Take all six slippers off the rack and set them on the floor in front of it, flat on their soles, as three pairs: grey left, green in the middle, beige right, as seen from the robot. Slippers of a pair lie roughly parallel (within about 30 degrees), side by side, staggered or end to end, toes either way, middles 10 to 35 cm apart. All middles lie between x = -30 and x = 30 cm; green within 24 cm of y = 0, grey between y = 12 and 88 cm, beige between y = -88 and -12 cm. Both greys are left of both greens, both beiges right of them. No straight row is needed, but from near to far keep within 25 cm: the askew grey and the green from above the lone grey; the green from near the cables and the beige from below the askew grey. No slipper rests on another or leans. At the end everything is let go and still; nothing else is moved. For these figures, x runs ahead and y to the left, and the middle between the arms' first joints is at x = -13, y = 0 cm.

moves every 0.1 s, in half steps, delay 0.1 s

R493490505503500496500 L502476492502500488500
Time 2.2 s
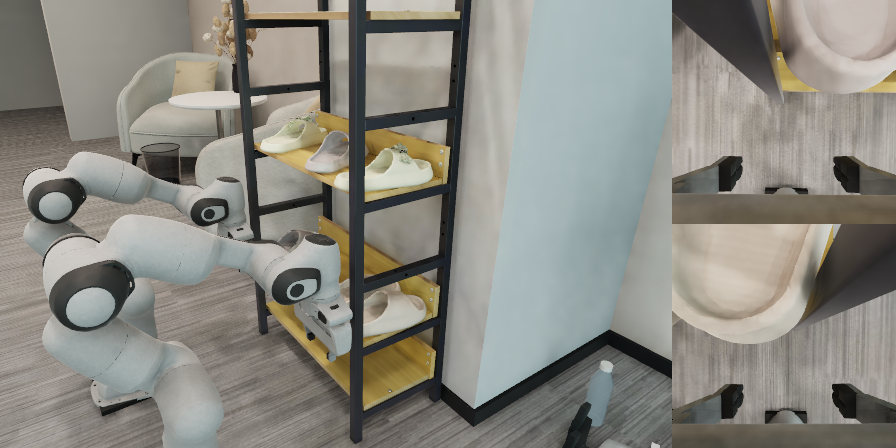C523 R489686491499600501555501417078e391602427 L418687598500600499557499418078e321603531

R486480509505500495500 L505450485505502476500
R471458525511500488500 L506414469510500459500
R460446535513498484500 L505398462514498452500
R463438552516500481500 L510392459522494451500
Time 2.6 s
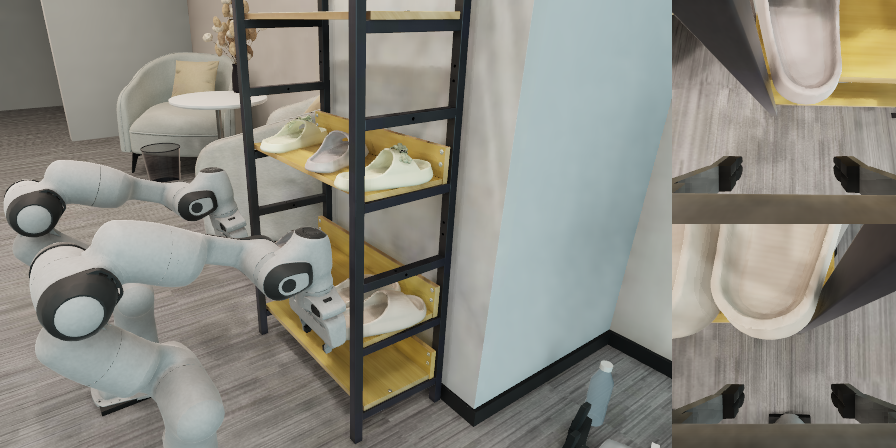C523 R484678496507599508556502417078e386606423 L420671593526596506556490418078e309613524

R470444557516502483500 L510396461525490458500
R488452569515504485500 L518398461532484463500
R495454575517506485500 L518394461535480466500
R507460579517508487500 L518396463542476476500
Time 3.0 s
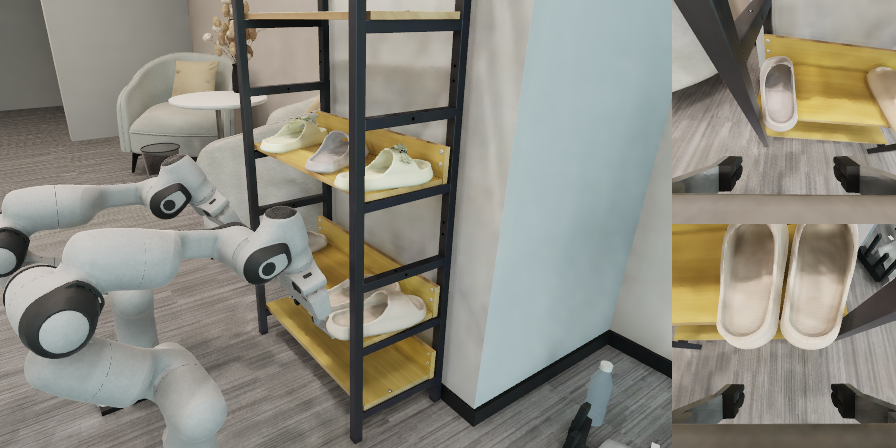C523 R480667509520596519555505416078e382609420 L423648585551581530561491421078e297629513

R512466582517508487500 L519396467542474482500
R518470583517506487500 L525390466543470490500
R520470584517506487500 L529388465542470496500
R521474578516508489500 L534384464538468505500
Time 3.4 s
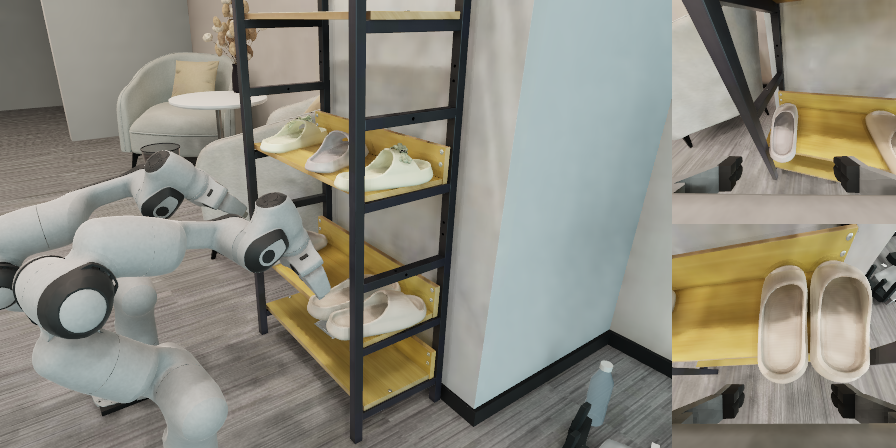C523 R483660526530590530551511415078e386605425 L428625578549561562575508434078e303636499

R523478578514508491500 L540378465530468512500
R522484564512506492500 L549376469515468517500
R516486552512506492500 L554376474504470519500
R510490531507504495500 L559378481492474519500
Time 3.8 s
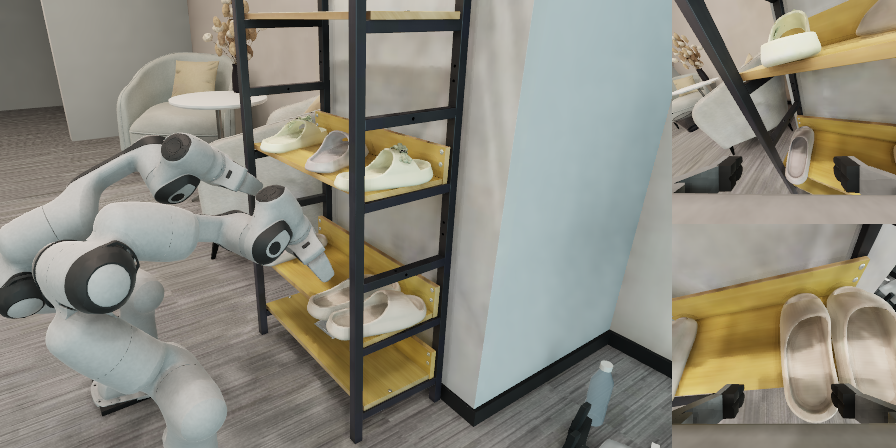C523 R487656539538585537548516414078e391601432 L436601571527555579585525454078e324628492

R506494520503502496500 L564380488485476515500
R506496509 L570384506473484511500
R503498505 L573390521466492506500
L546434517477498502500
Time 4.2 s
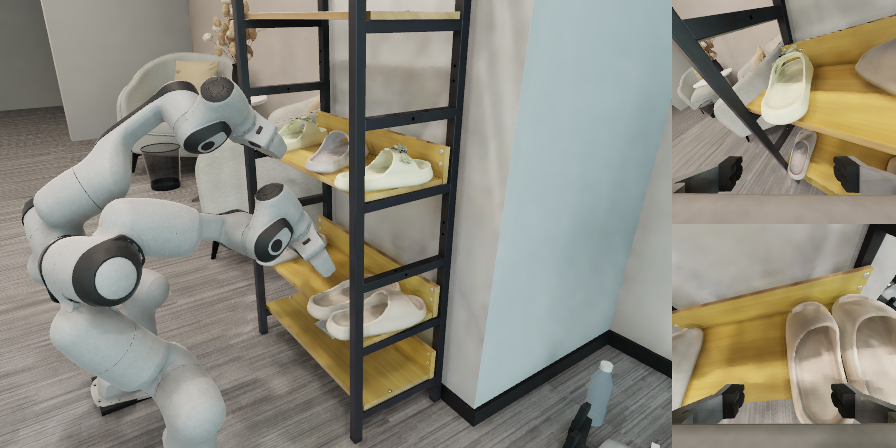C523 R488655542539584538548517414078e392601434 L450578572514569571588524459078e346612503

L543442529474508495500
L554440537469516490500
L561428561460522486500
L551438573462524486500
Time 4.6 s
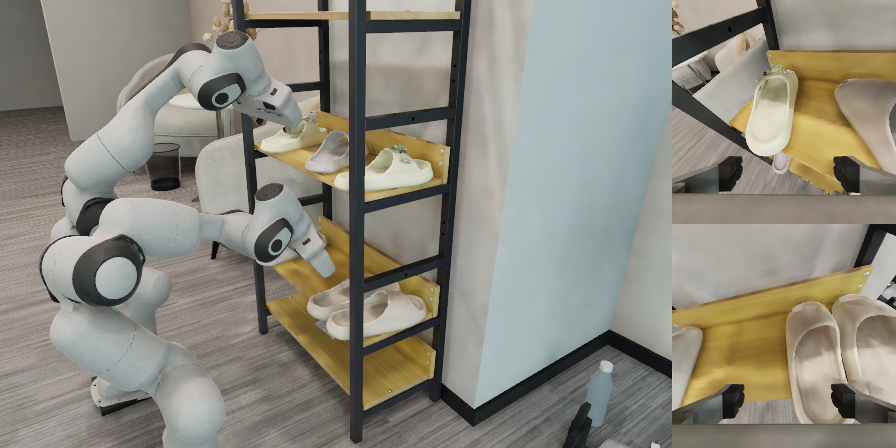C523 R488655542539584538548517414078e392601434 L460565582525582552585508447078e359601522

L531466529478518489500
L514476503489512494500
L504490499496506497500
L504498503
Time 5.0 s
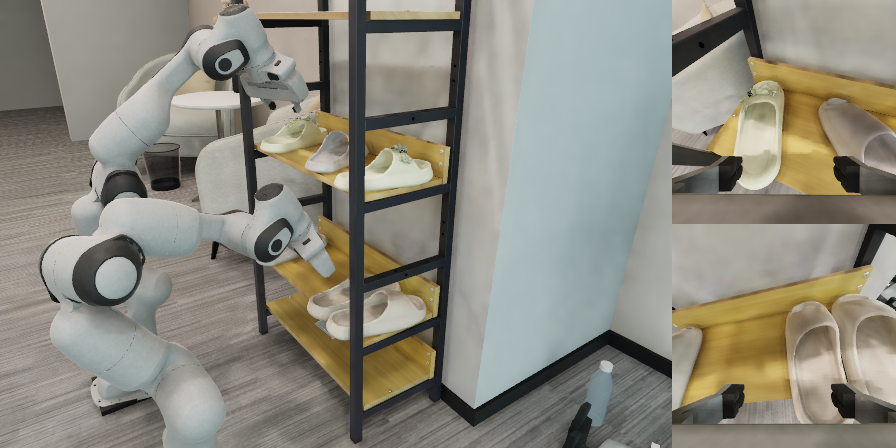C523 R488655542539584538548517414078e392601434 L464560586534585540579497439078e364597538

hold
hold
hold
R516516511 L511518516500500500500
R532534523 L522536535502498502500
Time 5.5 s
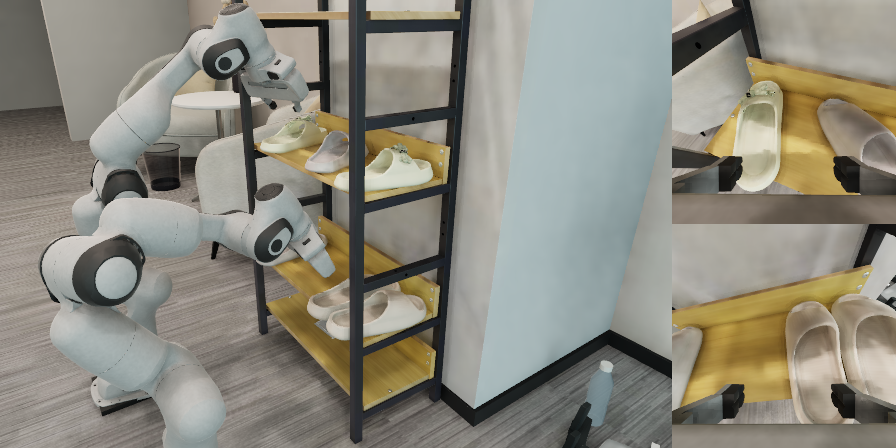C523 R488656542539584538548517414078e394600436 L465561587534585540579497439078e364597539

R550552536502498500500 L532556553
R555554543 L535558558504498501500
R555554542500496500500 L537560558
R555554540 L537562558504498503500
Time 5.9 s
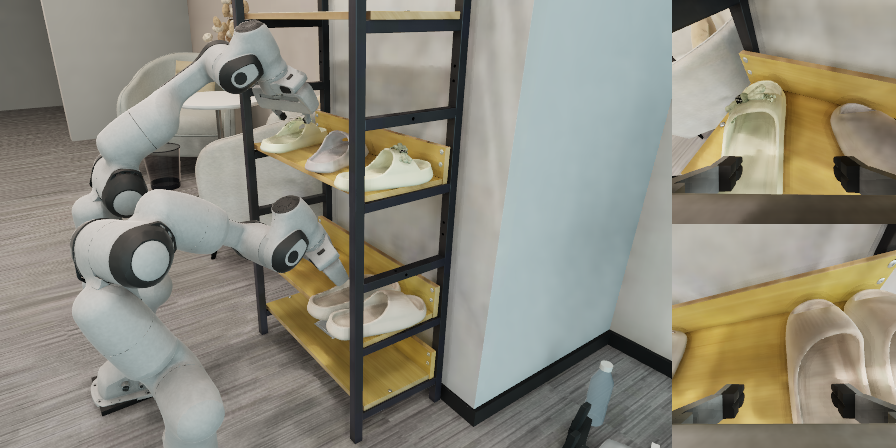C523 R499668550538584539549517414078e406596445 L472573599533585541580499440078e365597540

R545544529 L529550547
R537534522 L525536538
R520518512 L514520521
R515510509 L510514512
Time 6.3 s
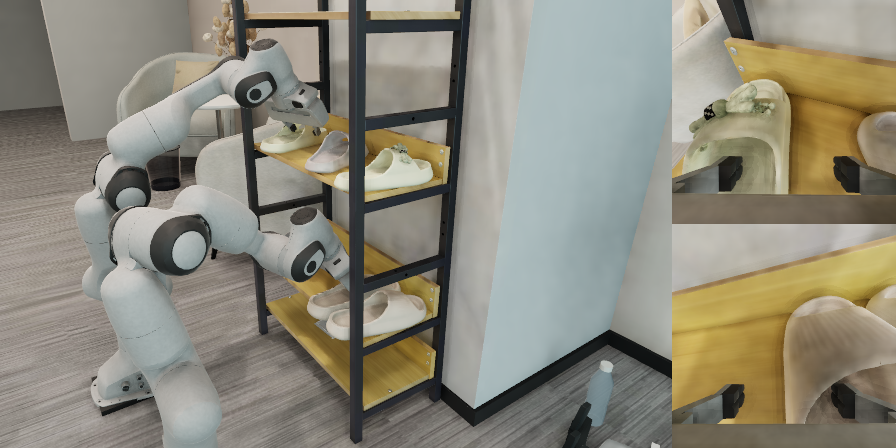C523 R507676555538584539549517415078e416595453 L477581607531585542580500440078e365596542

R507504504500500500460 L505506505500500500460
R502500500500500500460 L504502503500500500460
R500498500500500498460 L502500500500500500460
R500498500500500498460 L502498500500500498460
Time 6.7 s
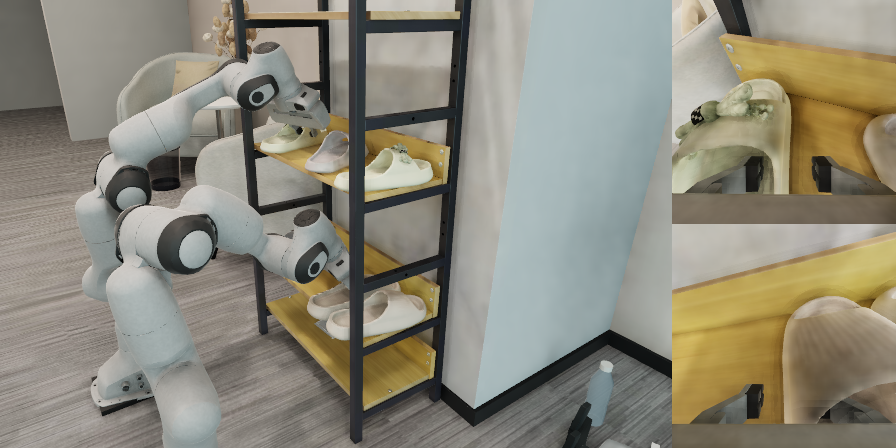C523 R508676555538584539549517415021e418595454 L477582607531585542580500440019e365596542

R498500500500500500479 L502500500500500498481
R500500498500500500488 L500500500500500500494
R500498498500500500489 L500500500500500500494
R500498498500500500489 L500500500500500500494
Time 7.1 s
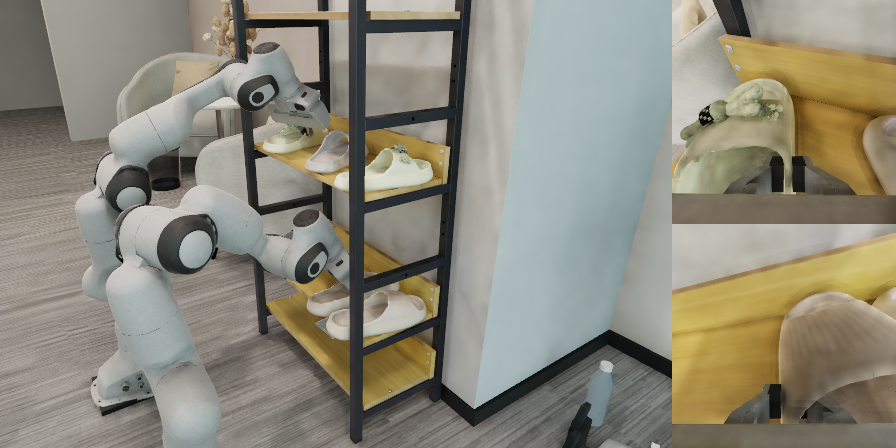C523 R508676555539584539549517415011e417595454 L478582608532585542580499440006e365596542

R495488497 L497490495
R489480496 L494480491
R477466491 L486466479
R470462488 L483460474
R479476492 L489476484
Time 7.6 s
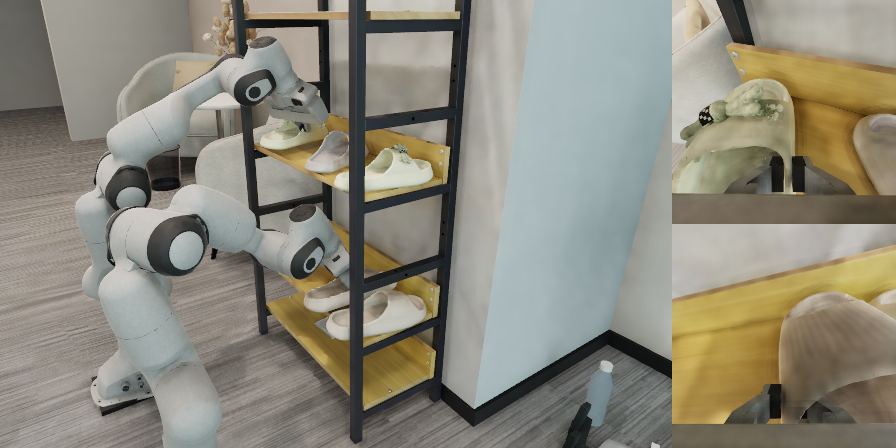C523 R504670554539584539549517415011e414595452 L475576604532585542580499440006e365596542

R493494496 L497492495
R504506501 L504506503
R504502503 L504502503
hold
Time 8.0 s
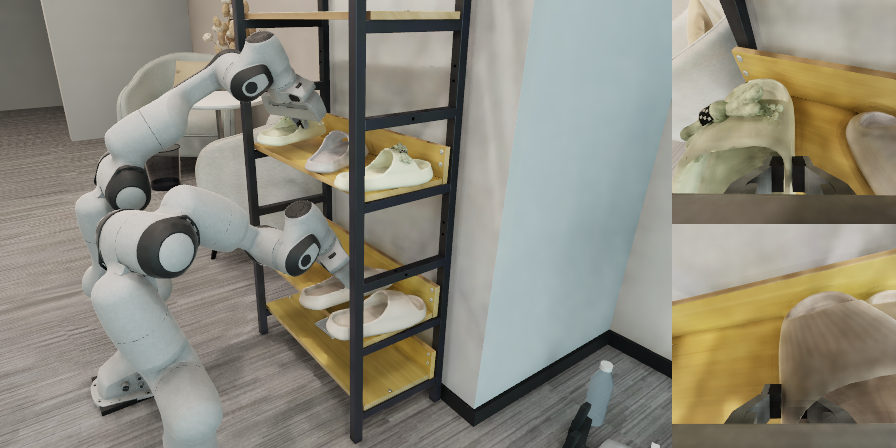C523 R503670553539584539549517415011e410595449 L475576603532585542580499440006e365597541

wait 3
R477490493499496504490 L484494478504488499494
R452482484499492506490 L464488456509476498494
R418466461498488510490 L435486416517464497494
R401460442498488512490 L421492397519456496494
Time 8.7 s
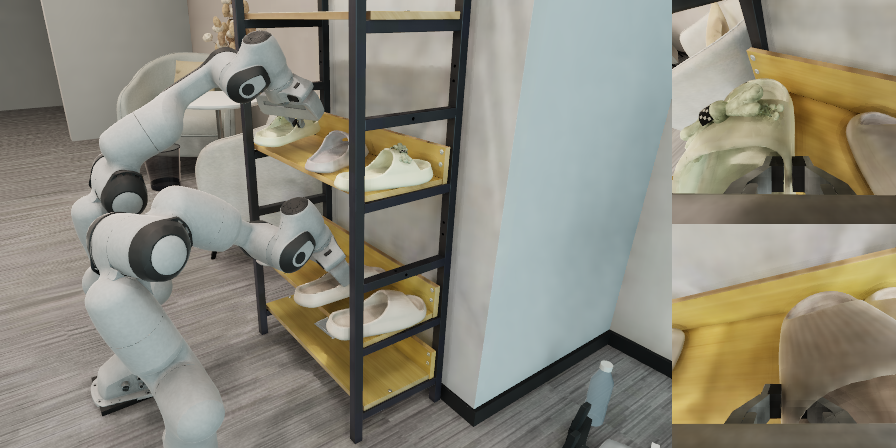C523 R494666550534585540553518417011e404597442 L468573595526582552588501453006e362599531

R403462424495490513490 L415510393522458494494
R412464417496492511490 L418520400522464494494
R429470406496496509490 L423544407522472492494
R435472397498498508490 L428558408524480493494
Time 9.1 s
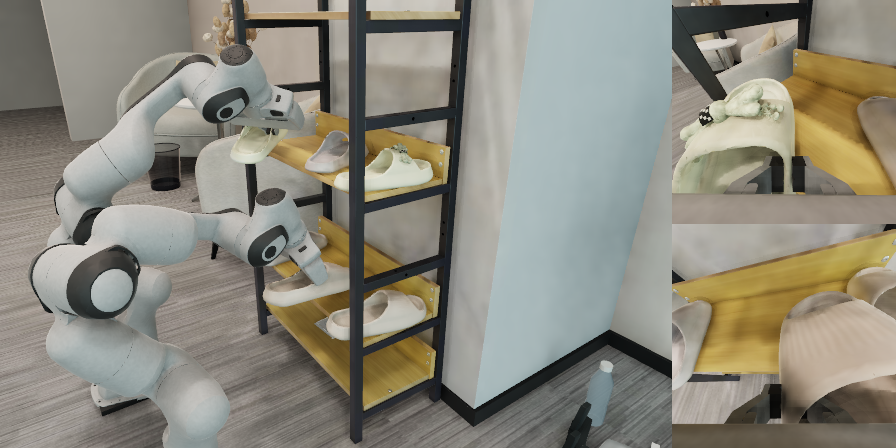C523 R476658534524589539556520420011e388606423 L452576573513571570598502479006e352610506

R445478387496502507490 L439584418520492492494
R452482384498504508490 L445596428512500490494
R467486381497506505490 L464612444500514490494
R477490377497506505490 L477618451495524493494
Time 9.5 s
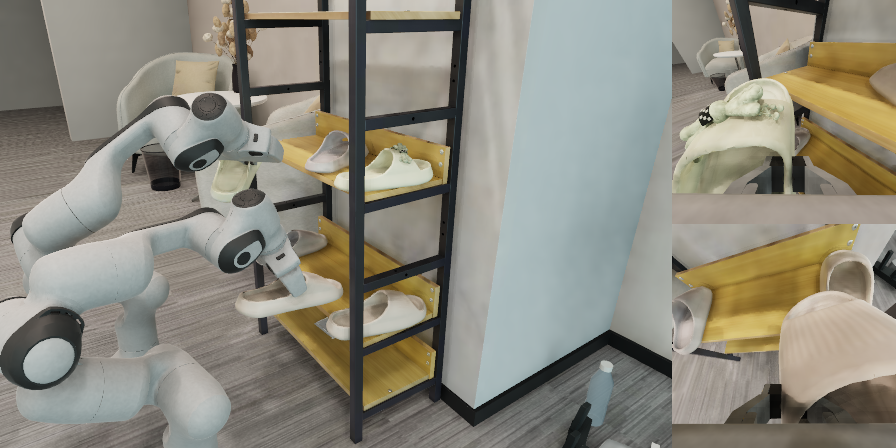C523 R466653511521590537553522418011e373623407 L441595556516563576598499480006e335625490

R490498374497506505490 L492626456493530495494
R502502376499506506490 L498628459493532496494
R520514378497504505490 L508628461492532498494
R530524382497502505490 L509628463492528500494
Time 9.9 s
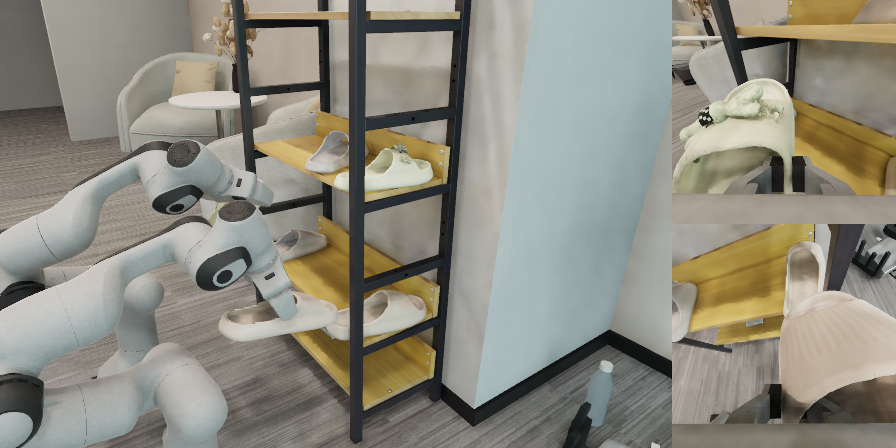C523 R465654485518592535548523415010e363639401 L441621547534566567591496459006e317634490

R548540393498496508490 L512626462492526500494
R556552403502492511490 L510626459491526502494
R567570421504488511490 L512628460489524502494
R571578432506486511490 L512626462489520504494
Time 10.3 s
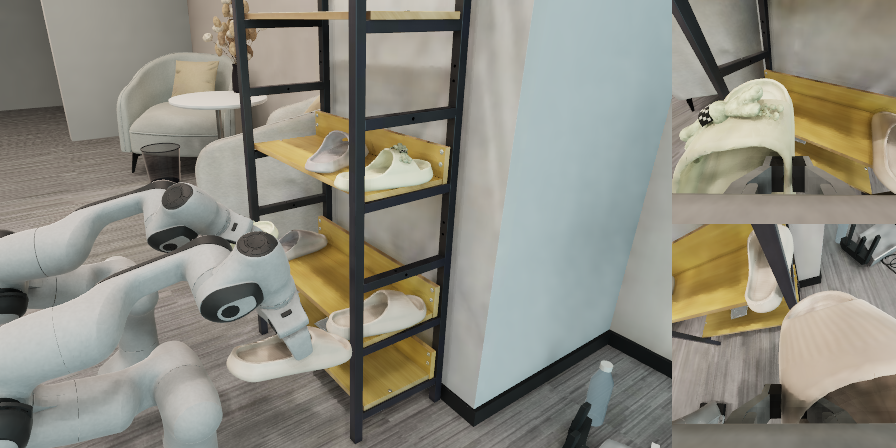C523 R476664465510592537551527418010e362639403 L443648538543571555582495443006e306637496

R568590446506484509490 L516626460491518506494
R567596450508484510490 L516626458491516506494
R565600460509486506490 L516626458489514506494
R562602465507486504490 L514624460488512508494
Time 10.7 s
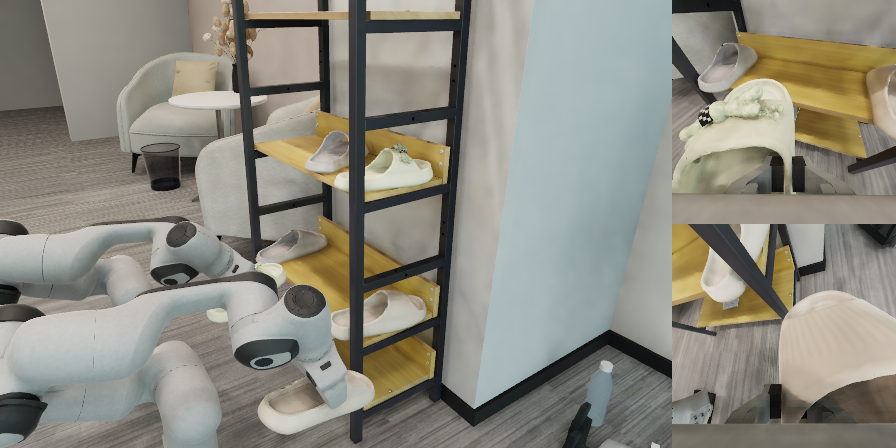C523 R489683455500590543557535426010e374626402 L446674529546577545575495434006e305631501

R559604469506490499490 L516624458490512508494
R557606471507494495490 L520624459490512508494
R552612474506498491490 L522626462492510509494
R549614477505500487490 L525626464492510509494
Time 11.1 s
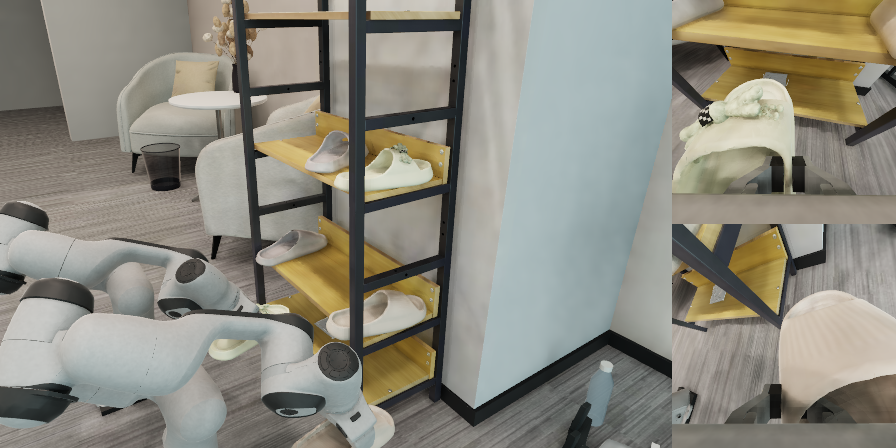C523 R500705449500588547562537431010e393615401 L449700520543583536568496427006e318621502

R547616481503502484490 L529626465494510509494
R544618482504504482490 L531626465494510509494
R537618487504504482490 L540624473497510505494
R535614489504506480490 L546624474499512504494
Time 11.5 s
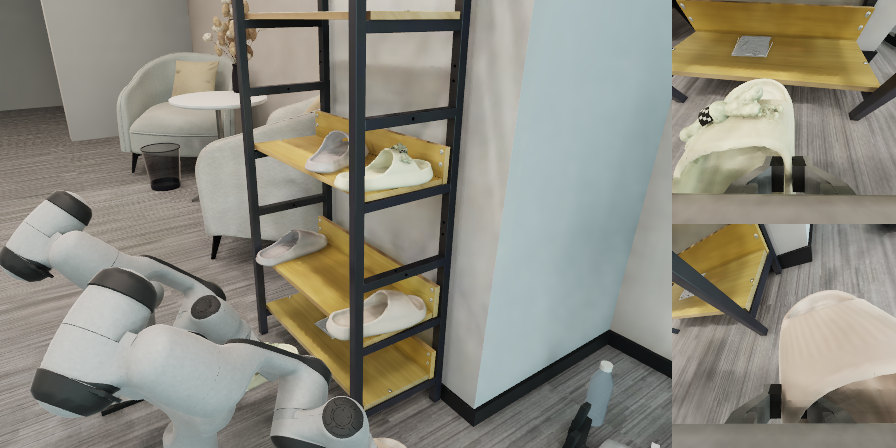C523 R508729445512586549565531430010e416612397 L454725512540587529562497422006e343616498

R528602491503506484490 L544618486504512501494
R522592490502504488490 L540608492504510501494
R513572494502502492490 L528584502504506499494
R511558494499502494490 L516568501
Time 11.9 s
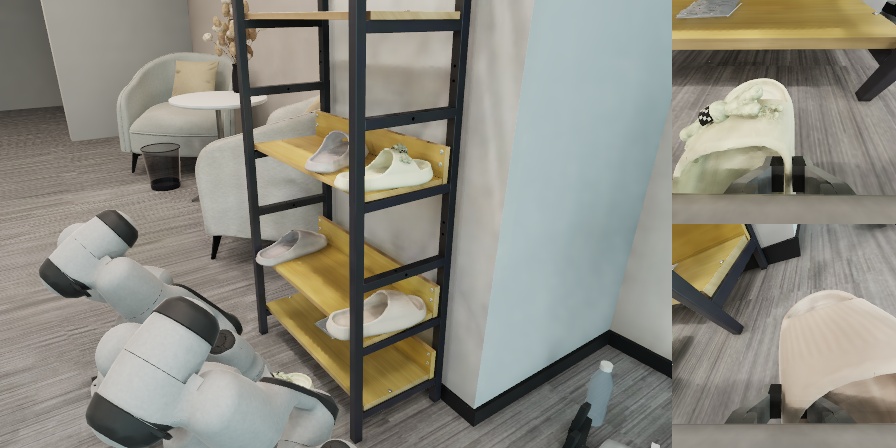C523 R513747443521584550565527429010e435619391 L461747510542586528556500417006e365623491

R505538497 L507542504
R502528500 L503530507500500498494
R502512498500500500540 L501512506500500498535
R500506498500500498540 L499508506502500500535
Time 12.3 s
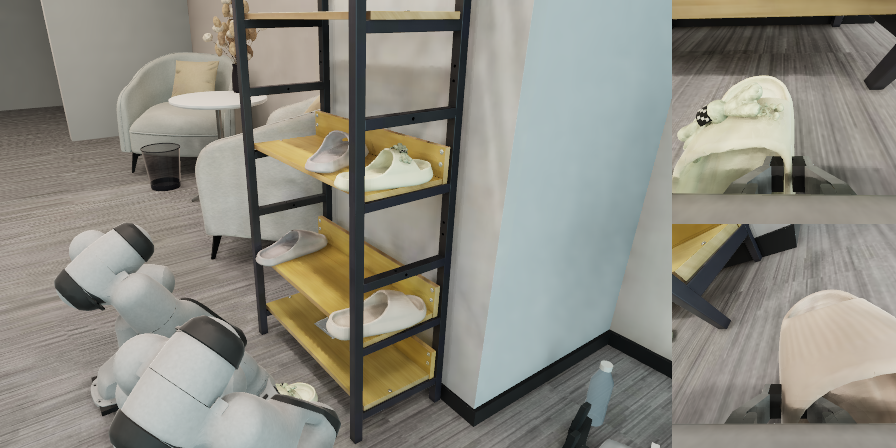C523 R513753443522584550565526428014e442624388 L462753510543586527555499416010e372628489

R502500498500500498540 L499506506502498502531
R498500500500500500520 L503502507502498500509
L501500506
L500502508
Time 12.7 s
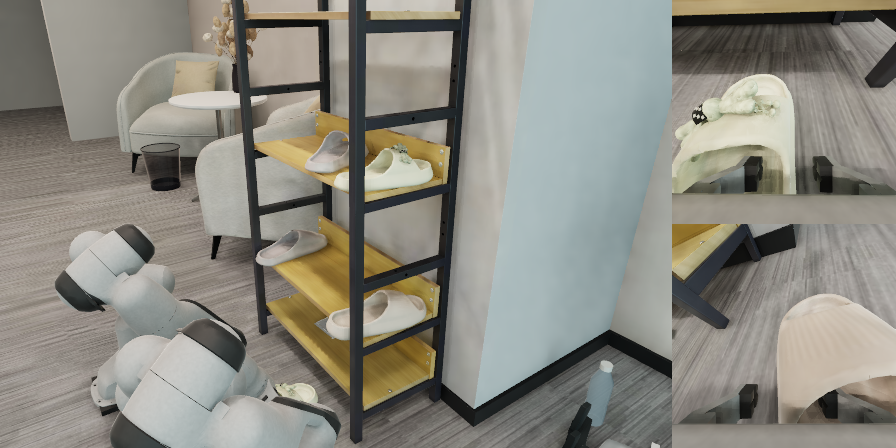C523 R514753443522584550565525428053e442625388 L462754510543586528555500417038e372628489

L499502504
hold
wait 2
R496488491 L487476491
R491476484 L473454482
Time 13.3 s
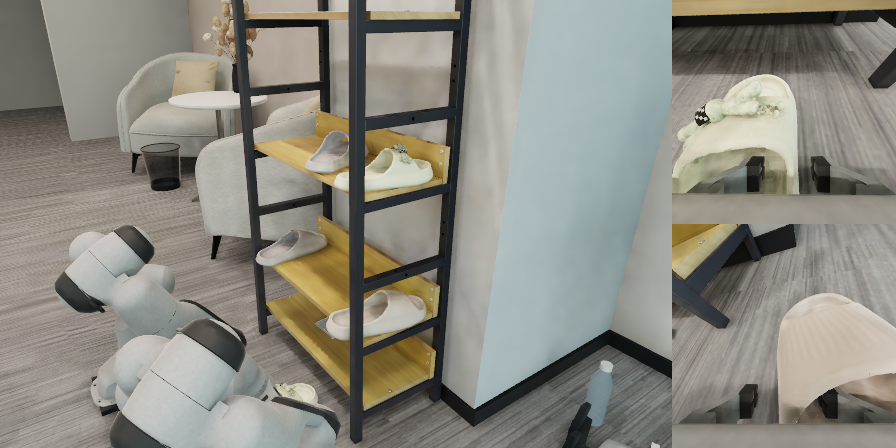C523 R513753443522584550565525428053e439623388 L462753510543586529555500417039e367627489

R477448471 L460410476
R470428467501498504500 L459384480498498500500
R467414479500496508500 L477366493498496498539
R473412495500494512500 L488368500498498500539
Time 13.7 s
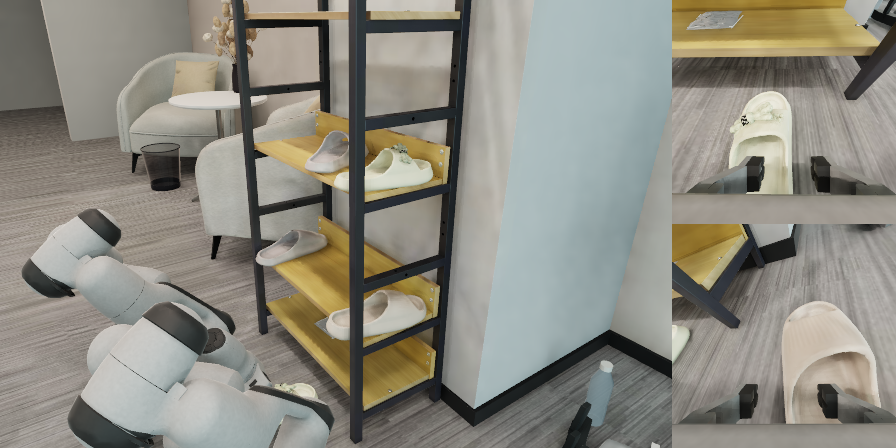C523 R508740437519584550565527429053e424617392 L456731505544586528556498417053e349619494

R477410522499494514524 L502370511500498498526
R478410530498494518524 L506370513
R480412541498494518513 L507372516500496498500
R482412547500492518500 L509372514
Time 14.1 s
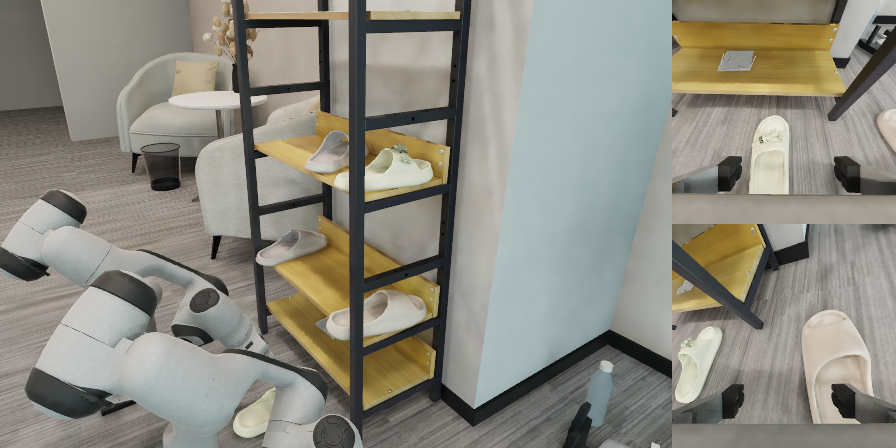C523 R503723442507587549564534431078e407611399 L457704507545585527557496418076e330615502

R482416551498492518500 L515372517500498498500
R484418552498494518500 L516374520500496498500
R485420556497496514500 L516376520500496498500
R484422560498498512500 L517376518500496498500
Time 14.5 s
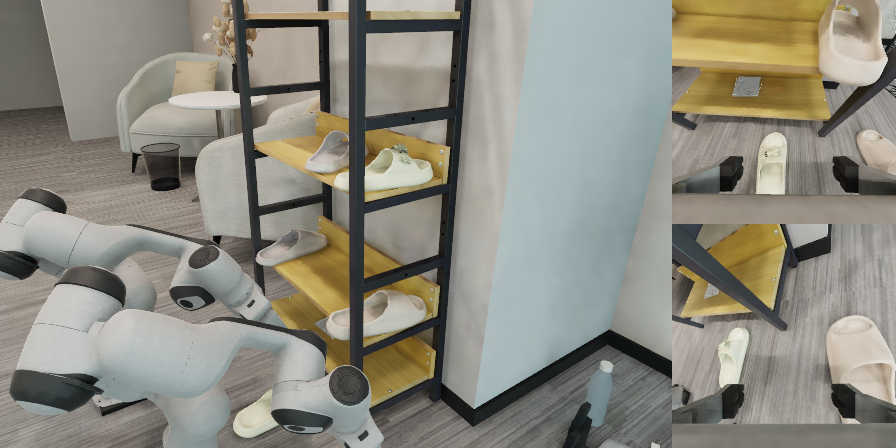C523 R500708452495588548563540434078e398612402 L460681510546584528559494419076e321616505

R482424562496500507500 L518374520500496498500
R481426564495502503500 L518376522500496498500
R480428567492508498500 L518376522503496496500
R478432569491512494500 L518376522505494497500
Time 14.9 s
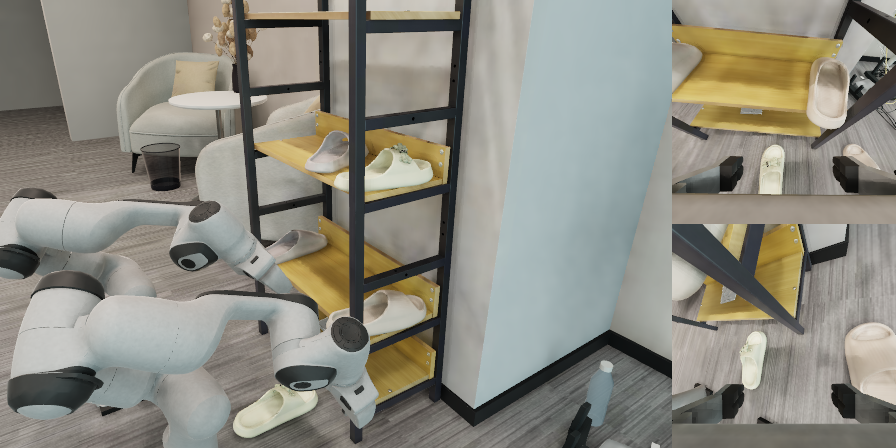C523 R496692466491590544560540430078e392614402 L464651513549583528560492421076e320615506

R478438571490516488500 L515378525505494495500
R477440573489518484500 L517376528505492495500
R481442576488520479500 L516376532505492495500
R482444578486522479500 L518376532505492497500
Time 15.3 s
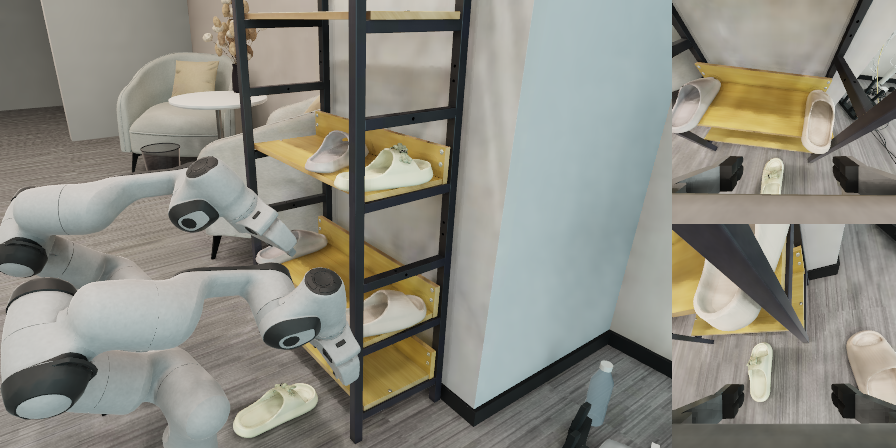C523 R492680481506593535554526420078e386615404 L467625518551579533563491423076e324613506

R486448581488524477500 L519378536503494495500
R488450583489524475500 L518380540505492495500
R495452585489522473500 L519382547505490495500
R504456584487522473500 L519382549507490495500
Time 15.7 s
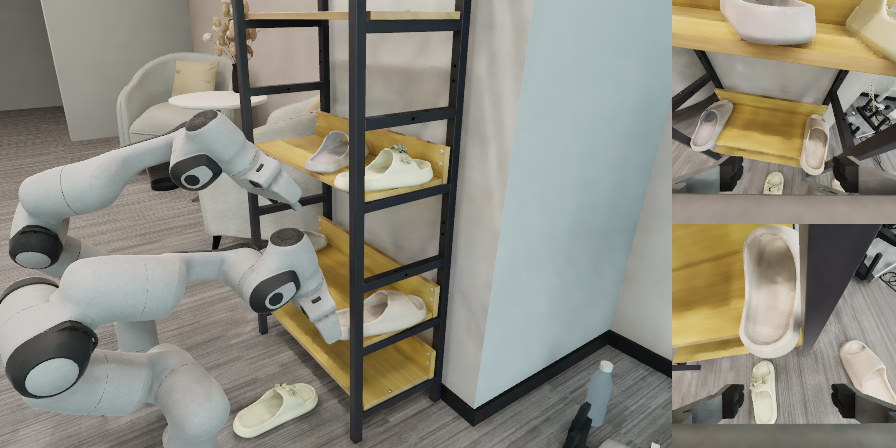C523 R489670498528593524543510410078e383613411 L470599525553576538567490426076e333609509

R513458586489520473500 L522386562507488495500
R517458587489518475500 L523390568509486498500
R526460585488512479500 L527400581512482500500
R531460582487508481500 L531408590516482503500
